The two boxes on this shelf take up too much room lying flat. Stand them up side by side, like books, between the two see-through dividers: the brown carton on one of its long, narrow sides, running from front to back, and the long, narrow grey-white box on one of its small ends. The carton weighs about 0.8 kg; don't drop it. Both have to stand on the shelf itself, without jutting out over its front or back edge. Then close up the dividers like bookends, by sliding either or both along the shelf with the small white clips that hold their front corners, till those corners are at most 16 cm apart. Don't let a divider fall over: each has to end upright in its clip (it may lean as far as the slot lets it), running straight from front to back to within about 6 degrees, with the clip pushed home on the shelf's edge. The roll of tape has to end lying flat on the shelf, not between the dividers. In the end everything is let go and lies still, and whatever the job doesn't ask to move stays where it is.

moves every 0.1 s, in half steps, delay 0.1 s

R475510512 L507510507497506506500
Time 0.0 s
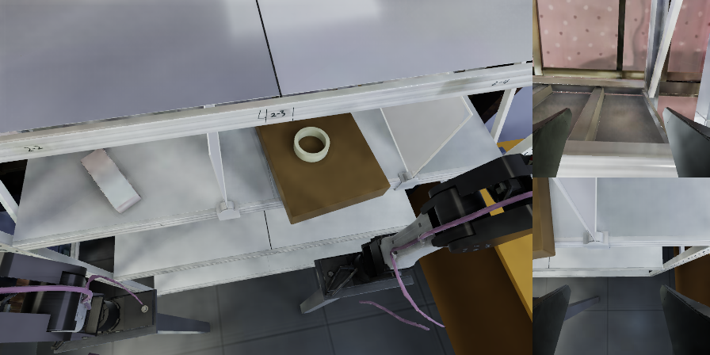C564 R623646325486555583599502515087 L359625302486555582402505481087

R448520521498498502500 L517520514495512512500
R437514524 L519524516493514511500
R429508523498504500500 L522522518492516517500
R427514523500508500500 L519524516490516525500
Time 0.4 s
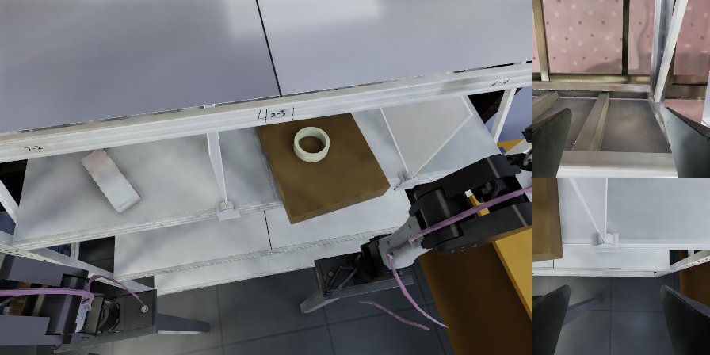C564 R617650328484555582598502518087 L359628303488556582401500485087

R415520524497508506500 L521528516489518527500
R438510516497508508500 L517520512490514519500
R440516514497510510500 L517522512490514519500
R436524516499510508500 L515524514490516523500
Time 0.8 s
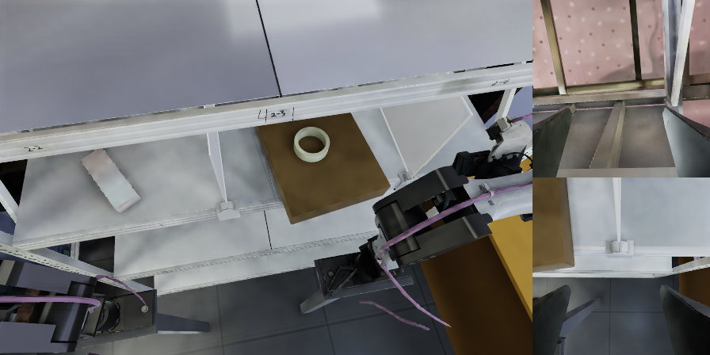C564 R606654332487556582599499516087 L361631305487559580401489493087

R418532516499510508500 L519530516487518527500
R437518510499510508500 L517522512490514521500
R438520514497510512491 L517524512490514521500
R440528522497510510491 L515526512490516525500
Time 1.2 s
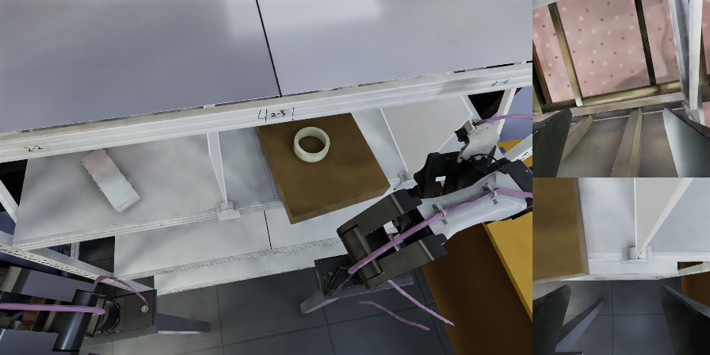C564 R596659335489555582599498515086 L362635307486561578403477501087

R425536523497510512494 L517532514487518527500
R423530527497512514490 L519534516485520531500
R425528531494514516490 L519536516485522533500
R437524528494516518494 L517534514485520531500
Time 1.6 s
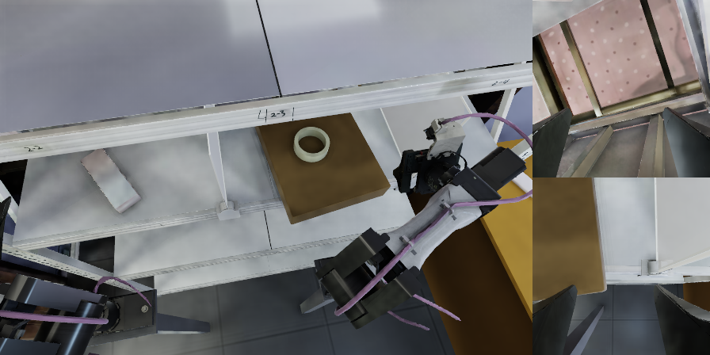C564 R584664340487554583598496517072 L364640310485563576407464511087

R439522528492520517490 L517536514485518531500
R440516534494522516490 L517536514485520533500
R445512533495522514494 L517534512485518531500
R449516531495526514490 L515534512485518531500
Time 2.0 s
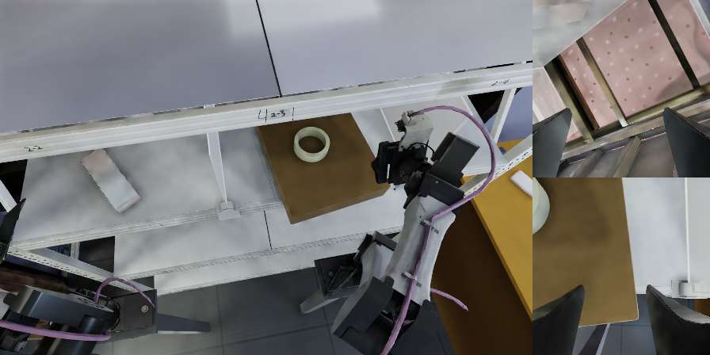C564 R571667347484554583598500519060 L366645313483565574416452523087

R449520531495528512490 L513534511485518533500
R451520531495526510494 L513534511487518531500
R451520531497528508490 L513534509487518531500
R451516533501530506490 L513536509485518533500
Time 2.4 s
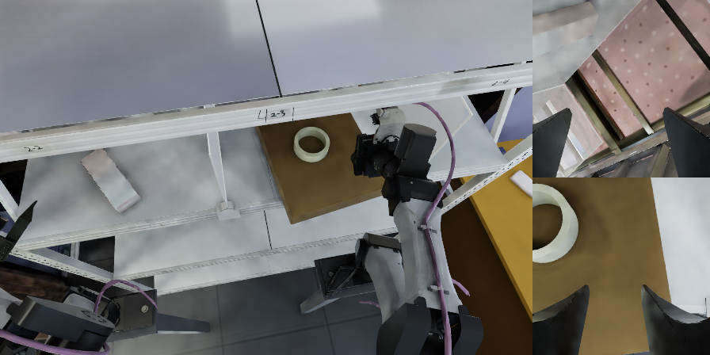C564 R559670353484554583599504517048 L368650316480567572426441534087

R447520531502530504494 L513534509485518533500
R450508535500532502500 L511534509485516533500
R454498542500534500500 L509534509487516533500
R455482552504534498500 L509534507487516533500
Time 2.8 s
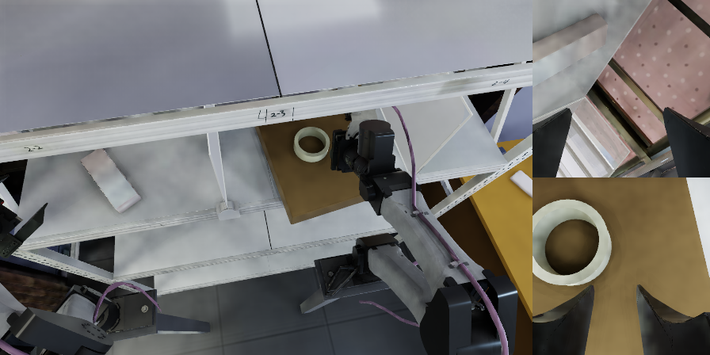C564 R546675357487556581599504513041 L370655318477567570440434544087

R473460552510530499500 L506526503488512525500
R494458546508528497500 L508530505487516531500
R506470537501528494500 L509534511486520539500
R507474529500522496500 L517544514482524544500
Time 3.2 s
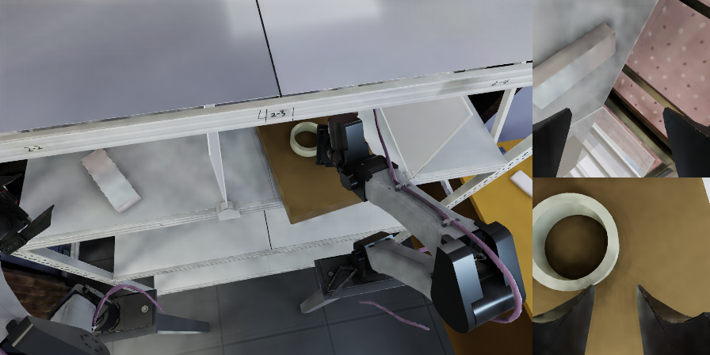C564 R541677361497560580600500504041 L371660320474567569453429552087

R506474523506516499500 L515546512479524548500
R502472518508512503500 L513546511477524548500
R498470516510508503500 L509548509477522550500
R496470516510506503500 L509550511475524550500
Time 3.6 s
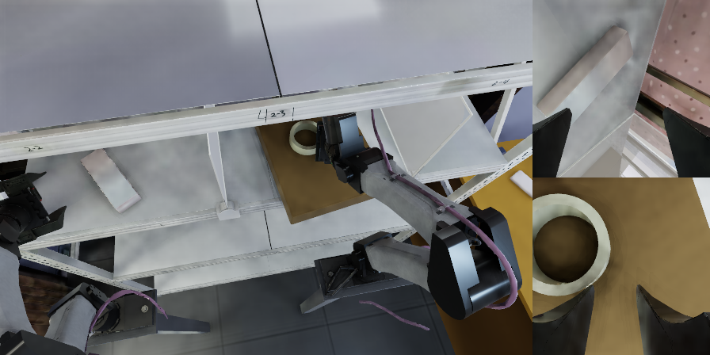C564 R542677362503562578600498498041 L375667324470566569478425563087

R496470516510506503500 L509556509471522547500
R499472514508506503500 L509552509471522549500
R499480510506504503500 L509548507473520550500
R500492504 L509542507475520552500
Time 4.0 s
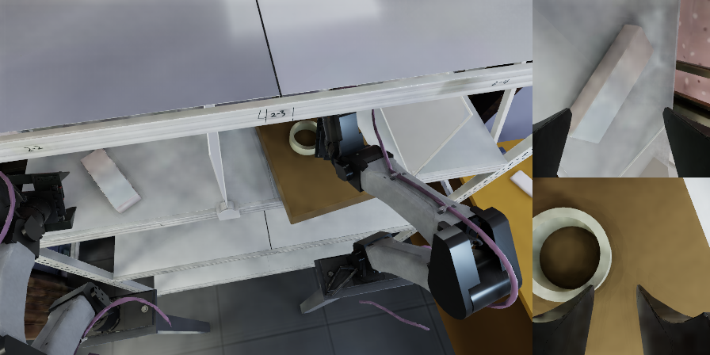C564 R541674364504560580600499496041 L379674328466566567505430572087

L509540507475520554500
L512538505475520554500
L512536503475518554500
L512532503476516556500
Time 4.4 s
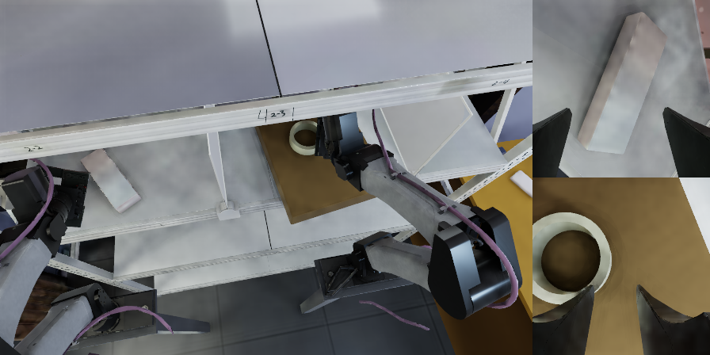C564 R541674364505559580600499495041 L384680331460563566532442575087

L512528503476516556500
L514522503478516556500
L514516505480514556500
L514512503481514554500
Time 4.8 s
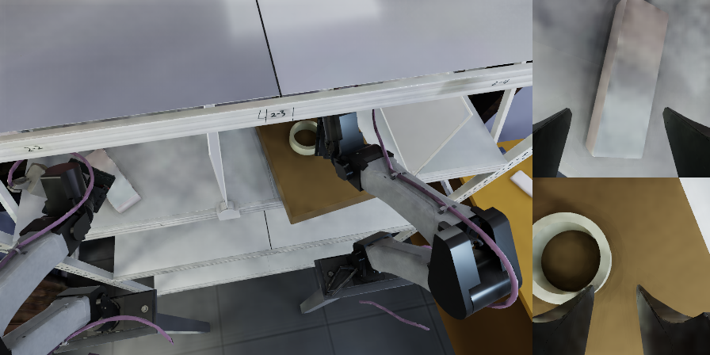C564 R541674364505559580600499495041 L390684334454558567554459573087

L510510501481510550500
L504506498486506543500
L500502498490504537500
L500500498493504531500
